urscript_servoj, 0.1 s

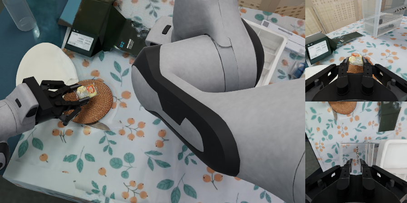R joints 34 3 -1 -127 -2 132 -91, 460 39 223, 4 0 -100, 98 -18 4, 21. L joints 120 80 -50 -148 112 179 -27, 432 322 80, 74 -46 -49, -59 -79 -15, 34. Camera 111 6 862, 42 14 -90, 31 -95 0
servoj([0.5873, 0.0573, -0.0159, -2.2183, -0.0308, 2.3098, -1.5856]) # right
rq_move(193) # right
servoj([2.1026, 1.4023, -0.8807, -2.5787, 1.9577, 3.1261, -0.4786]) # left
rq_move(152) # left

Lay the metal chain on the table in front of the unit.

servoj([0.5920, 0.0696, -0.0121, -2.2242, -0.0648, 2.3447, -1.5884]) # right
servoj([2.1085, 1.3948, -0.8823, -2.5847, 1.9587, 3.1222, -0.4833]) # left
rq_move(254) # left
